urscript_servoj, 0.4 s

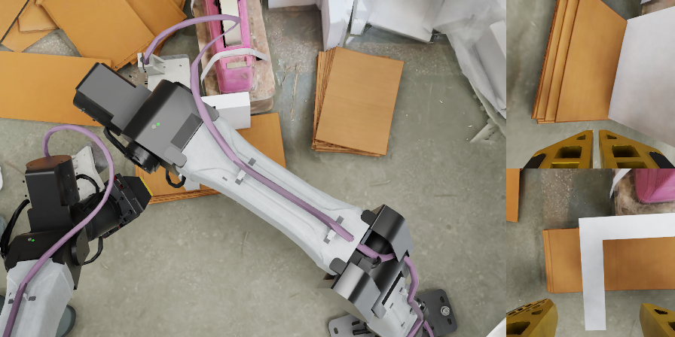R joints 41 114 117 -80 15 48, 347 11 200, 32 -6 -94, -16 -99 1, 55. L joints -9 84 44 -20 30 -30, 308 100 79, 34 -56 -75, 11 -77 63, 3. Camera 100 -26 953, 22 -6 -97, -27 -96 0
servoj([0.7081, 1.9949, 2.0352, -1.3947, 0.2630, 0.8434]) # right
rq_move(107) # right
servoj([-0.1528, 1.4714, 0.7616, -0.3512, 0.5247, -0.5258]) # left
rq_move(246) # left

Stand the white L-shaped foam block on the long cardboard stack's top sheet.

servoj([0.7117, 1.9982, 2.0586, -1.4150, 0.2659, 0.8434]) # right
rq_move(103) # right
servoj([-0.1357, 1.4304, 0.7921, -0.3355, 0.5376, -0.5115]) # left
rq_move(247) # left
